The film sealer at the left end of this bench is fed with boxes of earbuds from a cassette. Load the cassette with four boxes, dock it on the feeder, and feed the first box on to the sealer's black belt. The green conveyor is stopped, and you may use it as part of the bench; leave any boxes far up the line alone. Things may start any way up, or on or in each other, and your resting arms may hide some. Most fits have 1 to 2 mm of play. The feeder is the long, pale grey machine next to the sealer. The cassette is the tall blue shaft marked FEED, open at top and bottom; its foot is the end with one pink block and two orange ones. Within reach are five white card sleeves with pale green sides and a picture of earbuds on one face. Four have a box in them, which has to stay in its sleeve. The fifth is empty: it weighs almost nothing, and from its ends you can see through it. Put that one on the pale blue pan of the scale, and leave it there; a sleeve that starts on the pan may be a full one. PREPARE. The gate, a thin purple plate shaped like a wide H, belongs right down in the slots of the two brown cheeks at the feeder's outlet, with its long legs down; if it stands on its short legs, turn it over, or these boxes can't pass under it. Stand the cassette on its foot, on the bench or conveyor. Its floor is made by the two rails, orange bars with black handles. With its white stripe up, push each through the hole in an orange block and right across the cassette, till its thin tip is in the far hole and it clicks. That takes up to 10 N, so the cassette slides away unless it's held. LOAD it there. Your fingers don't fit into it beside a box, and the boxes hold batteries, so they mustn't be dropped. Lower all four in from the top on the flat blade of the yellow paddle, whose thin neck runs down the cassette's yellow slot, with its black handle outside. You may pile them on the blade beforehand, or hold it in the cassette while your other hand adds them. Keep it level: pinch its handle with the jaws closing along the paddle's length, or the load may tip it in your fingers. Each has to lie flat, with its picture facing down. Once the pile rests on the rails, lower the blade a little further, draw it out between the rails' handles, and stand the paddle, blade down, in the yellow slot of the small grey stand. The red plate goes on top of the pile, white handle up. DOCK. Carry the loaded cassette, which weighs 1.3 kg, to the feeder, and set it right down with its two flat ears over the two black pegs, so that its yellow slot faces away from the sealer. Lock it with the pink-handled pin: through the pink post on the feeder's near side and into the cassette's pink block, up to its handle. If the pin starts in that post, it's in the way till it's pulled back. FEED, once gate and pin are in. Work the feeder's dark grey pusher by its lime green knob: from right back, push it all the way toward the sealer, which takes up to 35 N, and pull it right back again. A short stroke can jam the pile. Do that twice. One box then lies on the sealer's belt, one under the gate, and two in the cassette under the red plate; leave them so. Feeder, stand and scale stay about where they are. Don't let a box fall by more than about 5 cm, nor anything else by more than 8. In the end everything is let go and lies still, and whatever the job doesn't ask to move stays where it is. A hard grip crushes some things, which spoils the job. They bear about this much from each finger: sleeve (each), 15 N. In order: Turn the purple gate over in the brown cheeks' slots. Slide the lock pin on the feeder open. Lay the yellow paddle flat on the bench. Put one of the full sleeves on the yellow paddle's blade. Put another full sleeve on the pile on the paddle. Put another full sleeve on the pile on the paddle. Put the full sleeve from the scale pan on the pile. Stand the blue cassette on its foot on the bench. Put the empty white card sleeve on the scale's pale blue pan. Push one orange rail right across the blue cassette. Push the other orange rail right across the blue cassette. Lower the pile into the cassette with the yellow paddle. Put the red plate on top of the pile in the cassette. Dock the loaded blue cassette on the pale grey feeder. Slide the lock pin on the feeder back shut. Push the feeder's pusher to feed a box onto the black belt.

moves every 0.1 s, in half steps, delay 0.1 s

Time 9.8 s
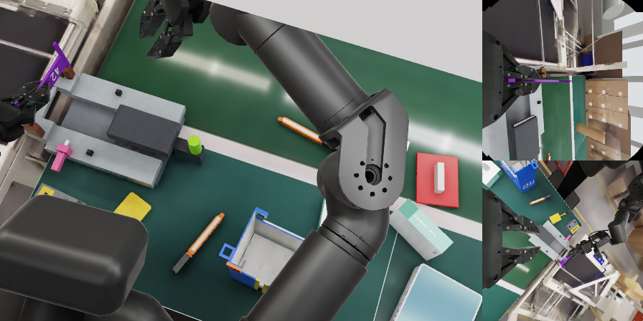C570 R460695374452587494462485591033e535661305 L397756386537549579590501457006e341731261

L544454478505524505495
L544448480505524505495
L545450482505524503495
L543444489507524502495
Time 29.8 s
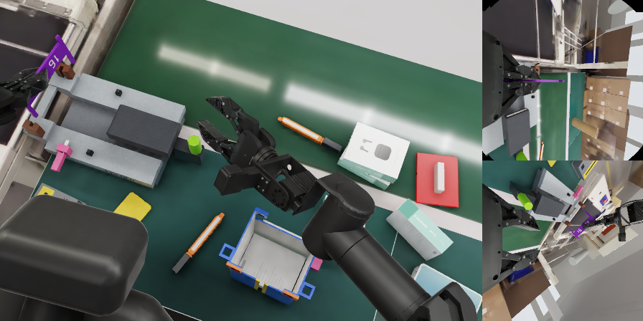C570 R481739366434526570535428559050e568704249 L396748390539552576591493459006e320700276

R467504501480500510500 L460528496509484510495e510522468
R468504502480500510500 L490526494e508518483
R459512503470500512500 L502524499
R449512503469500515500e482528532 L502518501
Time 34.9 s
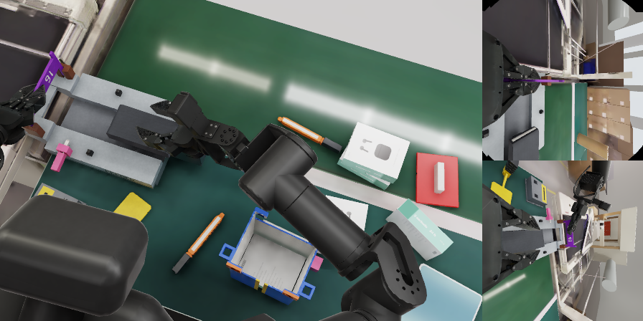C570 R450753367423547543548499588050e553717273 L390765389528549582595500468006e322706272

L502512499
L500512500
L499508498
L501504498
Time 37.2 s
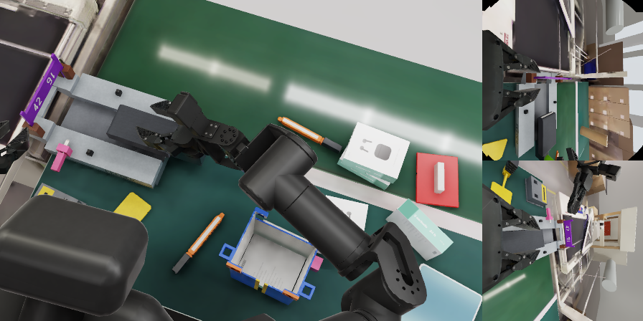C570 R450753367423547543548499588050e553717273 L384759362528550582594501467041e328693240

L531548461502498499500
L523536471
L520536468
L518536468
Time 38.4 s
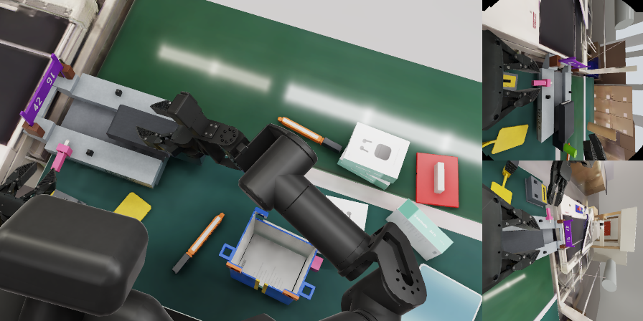C570 R450753367423547543548499588050e553717273 L394777346528549582595501467041e333699235

L504510493
L504510491
L504510491
L502508493
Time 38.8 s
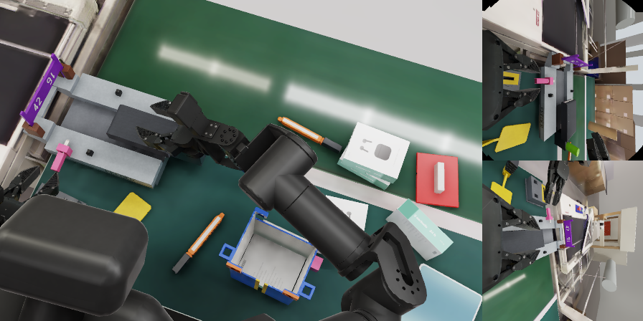C570 R450753367423547543548499588050e553717273 L395779345528549582595501467041e334700234

hold
hold
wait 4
L504508514
L506514523
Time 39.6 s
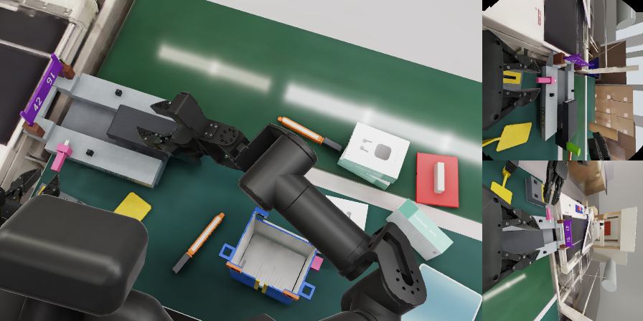C570 R450753367423547543548499588050e553717273 L395779345528549583595501468041e335701234

L509518525
L506514513
L505510511
L505512511498502499500
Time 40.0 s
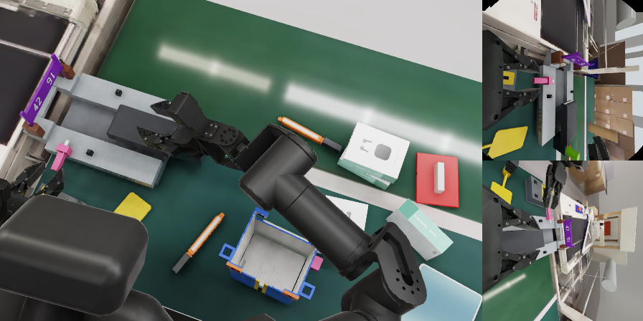C570 R450753367423547543548499588050e553717273 L396781349528549583595500468041e335706237

L506510513
L503510512
L505510509
L505510509
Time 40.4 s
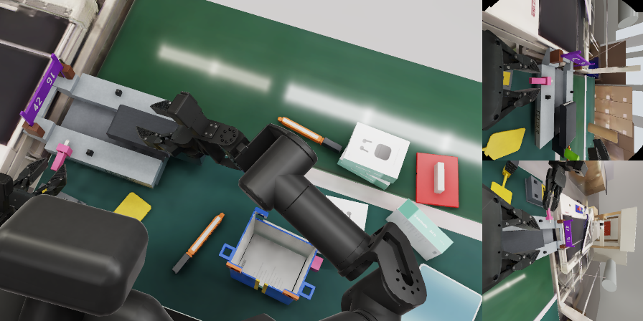C570 R450753367423547543548499588050e553717273 L397783351528549583595499468041e335708239

L504510507
L503506503
L502506499
L501506498
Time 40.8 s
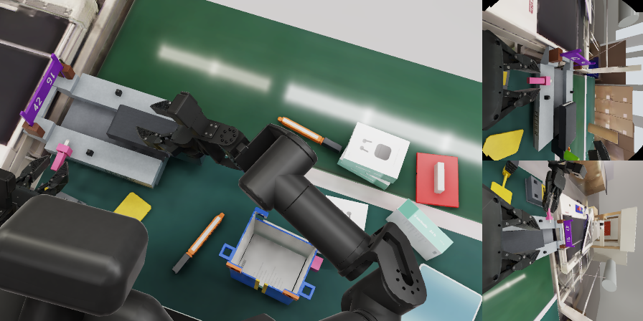C570 R450753367423547543548499588050e553717273 L398783353528549583595499468041e335710240

L499506498
L499504498
L499504498
hold
hold
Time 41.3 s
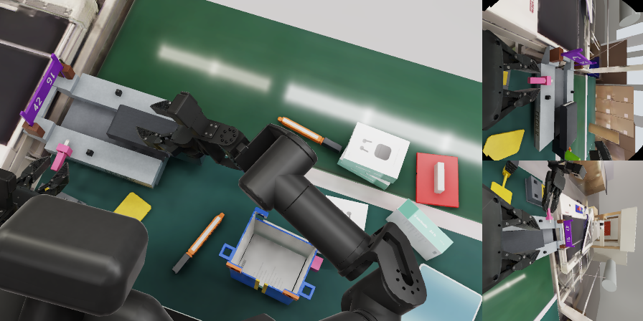C570 R450753367423547543548499588050e553717273 L398784353528549582595499468041e335710240

L500500500500500500460
L500500500500500500460
L500500500500500500469
L500500500500500500486
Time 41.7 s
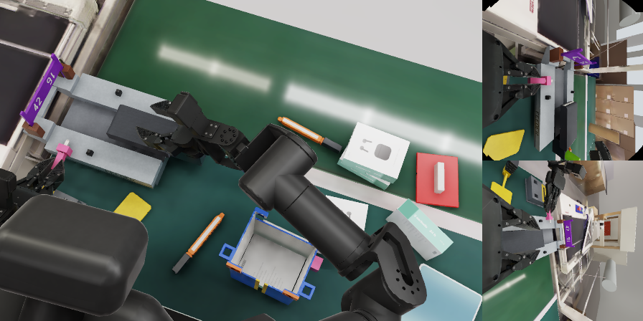C570 R450753367423547543548499588050e553717273 L398784353528549582595500468016e335710240

L500500500500500500486
L500500500500500500486
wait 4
L498502492
L494504487
L493504483
L491504484498500501490
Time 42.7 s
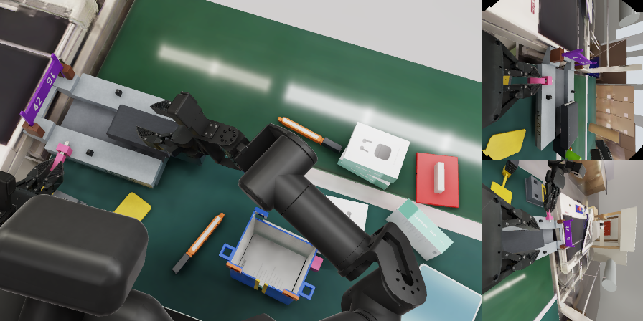C570 R450753367423547543548499588050e553717273 L397784352529549582594500467016e335709239

L492506486
L496502486
L499498488
L499498490
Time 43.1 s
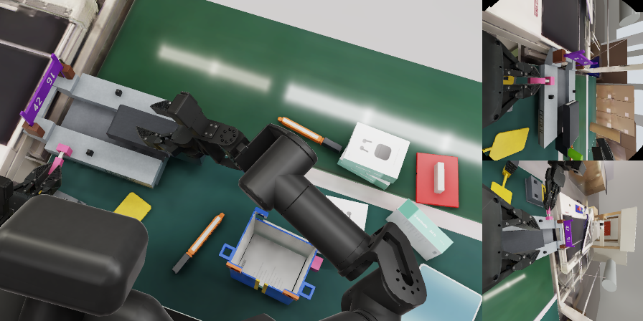C570 R450753367423547543548499588050e553717273 L396784349529550582594500467016e335707238

L499500496
hold
hold
R528508488493508496540 L499498498502498499540
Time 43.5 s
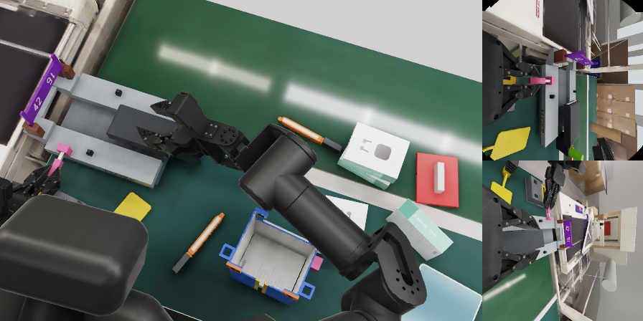C570 R450753367423547543548499588050e554717272 L396784349529550582594500467016e335706238

R554514477486516493540 L500498500502498499539
R567514472483520492540 L502498499501500498534
R565516472483520492532 L501496502501500498516
R555514475486516493520 L492480477502500499505
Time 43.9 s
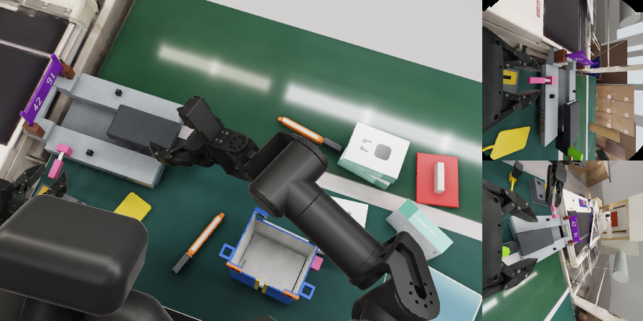C570 R460756363430555546558506581093e557715268 L396784348529549582594500467051e335705237

R550512478488514493511 L483466453
R541510483490512494500 L481470445
R549512481488516495500e508500475 L497484459497516505500
R558516476486518493500e509500473 L511494472496530509500
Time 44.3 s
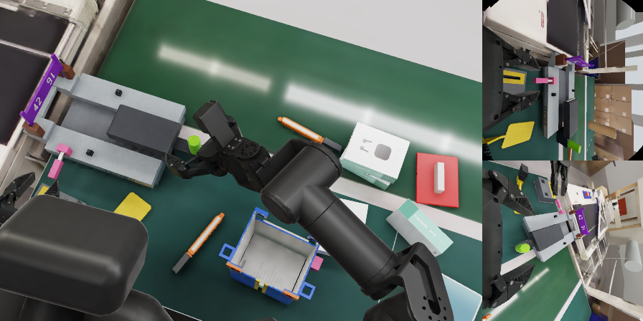C570 R468758359437561547565509575109e560712264 L394779342529549583594500467054e335698233

R564518475483520492500 L518496481497536513500
R564518475483520492500 L515500479495538514500
R564518477483518492500 L517500477495538514500
R566520476483518492500 L515498477497536513500
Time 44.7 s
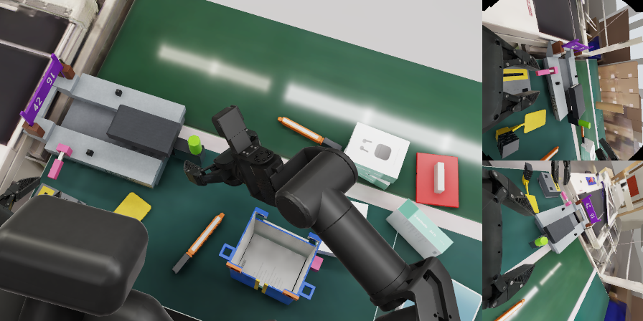C570 R482762354448571548577514563109e563711259 L398778336545554571582506443054e328689239

R569520478483520492500 L515498477497536511500
R569522478483520492500 L513500480495538514500
R569520478483520492500 L513500480495538514500
R570520477483520492500 L515498479497536513500e487480528
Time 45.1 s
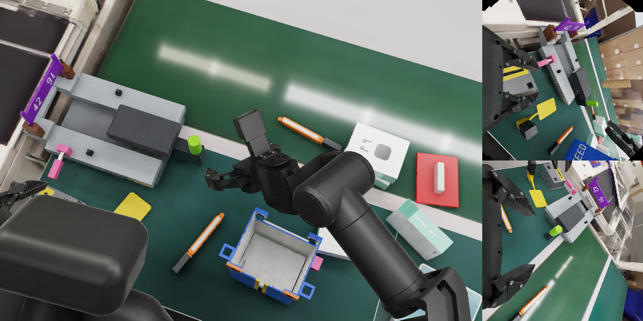C570 R494766349458579545585517550109e565708256 L401778332557560556564510424054e323682247

R570522475483520492500 L513500478497536513500e488484526
R569524473481520493500e505496486 L513498480497536511500
R569524473481518493500e503498489 L512498482497536511500
R568524476481518493500 L513498480497536513500
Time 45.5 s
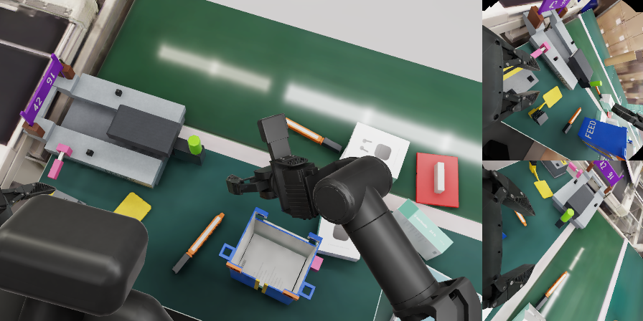C570 R508770343468586539592517536109e567706253 L404778327564566539541512410054e320679253

R568524474483520492500 L513498480497536513500
R568524474483520492500 L515498479497536511500
R568526469481520493500 L514498482497536511500
R568526469481518493500 L514498482497538513500
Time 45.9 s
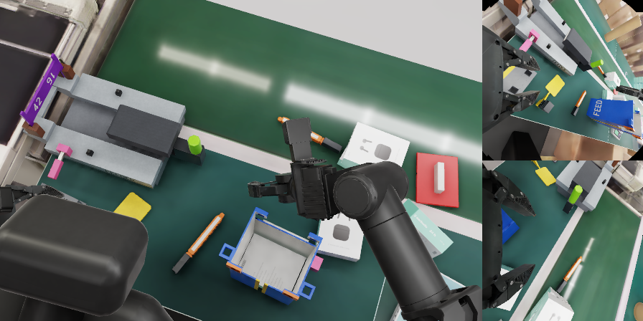C570 R521775338478592532597516521109e568704251 L407777323566572520516512402054e318677261

R566526470481518493500 L514498482497538513500
R566526468481520493500 L516498481497536511500
R564526468481520493500 L516498481497536511500
R564526467481520491500 L516496481499538511500
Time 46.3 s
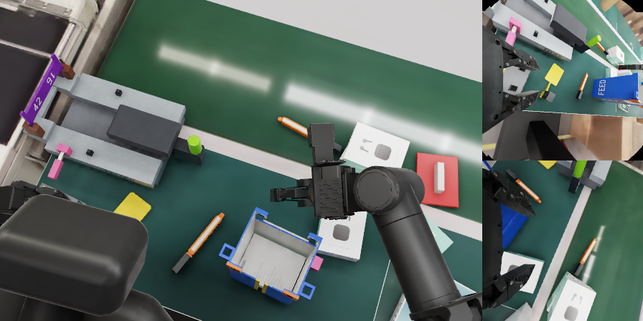C570 R534780332486597522599513506109e568702251 L410777318562578500489510401054e317678272

R562526467483520492500 L516496481499538511500
R558526468483518492500 L514498482497534513500
R537518478488512495500 L508498492498520509500
R528516482491510496500 L511496493500520506500
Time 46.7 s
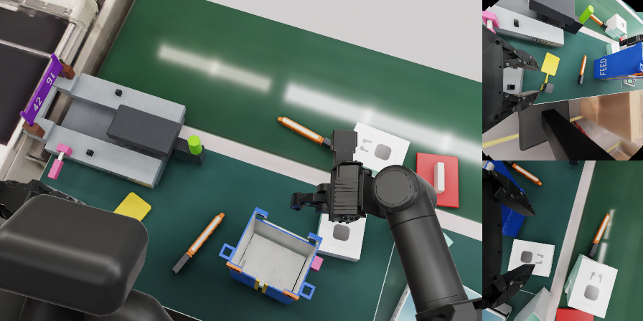C570 R545785326494599512599507492109e569701251 L412777314554582485465506407054e316680283

R528516480491512496500 L508498490500524506500
R530518480489512497500 L510498491500524506500
R518510489493508498500 L505500497499512504500
R512508493496506499500 L504500499501510504500
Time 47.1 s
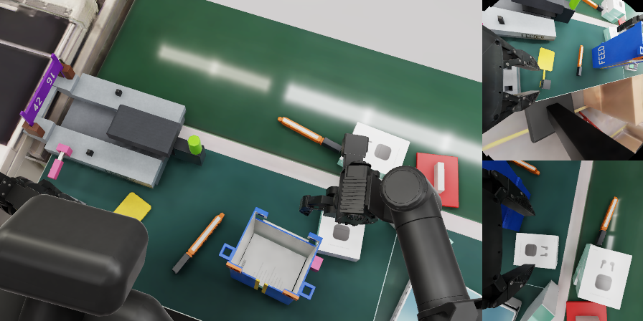C570 R551788323497600506599504484109e569701251 L414776312548584476451503413054e317681290

R512508491496506499500 L503500495499512504500
R515510488495506497500 L505498495499512502500
R514508490496506499500 L503498497501508502500
R512506491496504499500 L502500499501508504500
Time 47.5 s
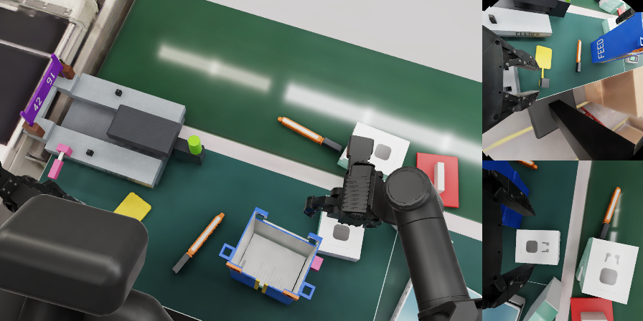C570 R553789321498600504598502480109e568702251 L415776311545585472445502416054e318682294

R512506491495504497500 L503500497499508504500
R510506491496504499500 L503498497499508502500
R508506492498504499500 L501498498501508502500
R505504495
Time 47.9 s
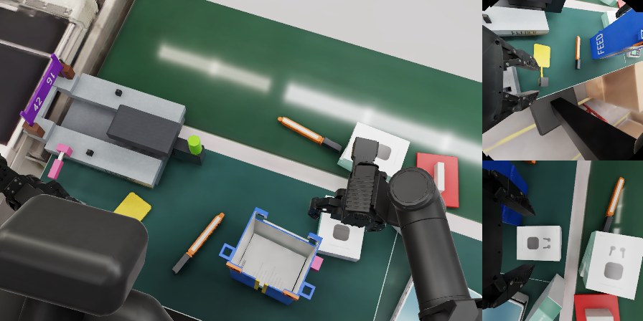C570 R555790320499600501597501478109e568702251 L415776310541586470441500419054e319682297

R501504496
R501502496
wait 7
L501516487496500501500
L502532475
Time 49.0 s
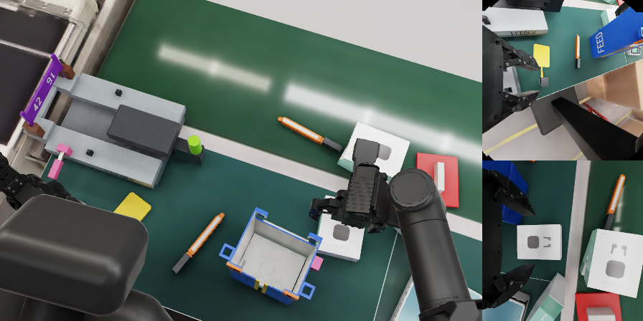C570 R556790319500600501597500477109e569702251 L416776310541586469440500420054e319683298

L507544471
L510544475
L509540481
L503528489
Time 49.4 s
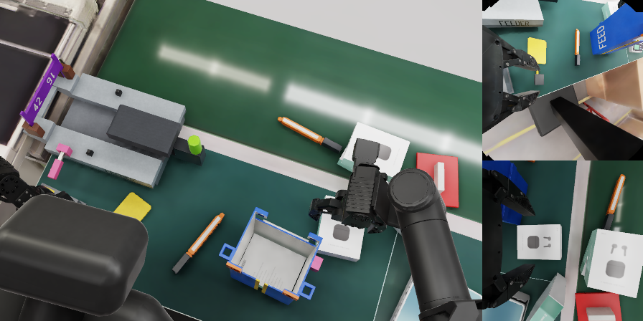C570 R556790319500600501597500477109e569702251 L418783306541586469439500421054e321685304

L504522493
L507520496
L505520495
L503518497
